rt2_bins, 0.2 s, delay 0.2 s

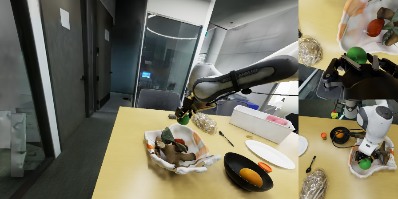R 651 204 141, 19 -7 -98, -31 94 -13, 77. Camera 106 520 441, 93 -14 -33, -9 -98 16

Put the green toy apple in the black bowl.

0 128 128 128 128 128 128 144
